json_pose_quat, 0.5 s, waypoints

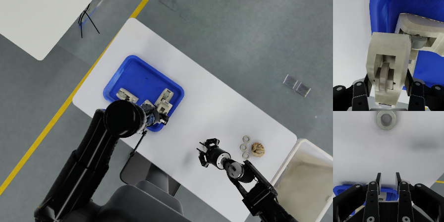R 281 -70 128, -6 42 -91, -99 -13 0, 29. L 313 187 120, 33 -16 -93, -2 98 -17, 50. Camera 306 148 1003, 3 2 -100, 56 -83 0
{"right": {"position": [0.281, -0.070, 0.128], "rotation": [0.143, -0.735, 0.642, 0.163], "gripper": 0.029}, "left": {"position": [0.313, 0.187, 0.120], "rotation": [0.167, -0.026, 0.982, -0.084], "gripper": 0.050}}

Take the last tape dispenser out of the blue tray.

{"right": {"position": [0.281, -0.069, 0.128], "rotation": [0.144, -0.733, 0.644, 0.162], "gripper": 0.030}, "left": {"position": [0.284, 0.118, 0.104], "rotation": [0.143, 0.242, 0.951, -0.128], "gripper": 0.009}}
